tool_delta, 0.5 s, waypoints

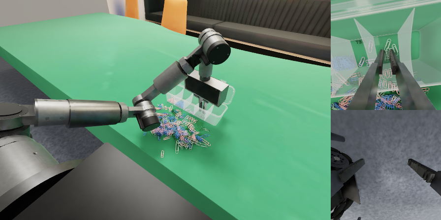R 364 945 -195, 10 99 5, 84 -6 -53, 92. L 162 421 466, 14 98 13, 67 0 -74, 12. Base. Head 35 42. Camera 447, 0 67 74, 100 0 0

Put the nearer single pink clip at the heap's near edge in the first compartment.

R500500500 L503499491500500500506 E499500
